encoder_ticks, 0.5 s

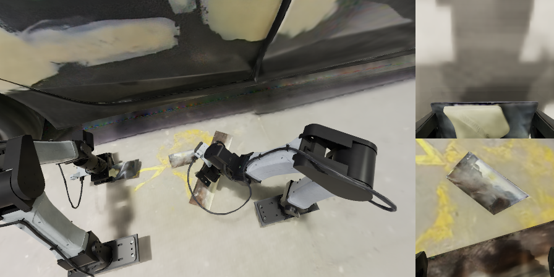R joints 49 91 24 17 5 5, 223 -69 109, 47 43 -77, 68 -74 1, 97. L joints 4 117 54 -26 5 -86, 308 315 35, 2 -9 -100, 100 0 2, 73. Camera -24 -20 822, 44 -11 -89, -25 -97 0
2611,3089,2317,2243,2102,2107,97,2091,3381,2660,1756,2108,1071,73

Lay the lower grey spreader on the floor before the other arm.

2611,3089,2317,2243,2102,2107,98,2098,3416,2638,1798,2111,1074,67
